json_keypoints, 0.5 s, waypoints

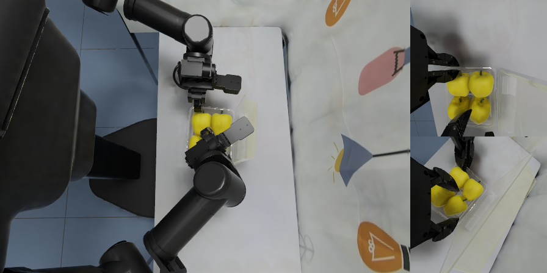R 297 24 84, 18 21 -96, 54 -84 -8, 82. L 231 172 49, -1 -12 -99, -10 -99 12, 9. Camera 256 -98 889, 0 19 -98, 100 -1 -1
{"right": {"points": [275.0, -1.4, 199.8, 269.1, 66.2, 88.5, 324.0, -19.1, 80.3]}, "left": {"points": [232.1, 186.0, 168.3, 229.8, 157.4, 50.9, 232.8, 185.9, 47.4]}}

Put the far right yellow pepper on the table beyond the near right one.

{"right": {"points": [274.0, 3.1, 162.5, 277.9, 53.0, 49.3, 310.8, 2.4, 44.3]}, "left": {"points": [232.2, 186.0, 168.3, 230.3, 161.7, 50.4, 232.4, 181.5, 48.0]}}
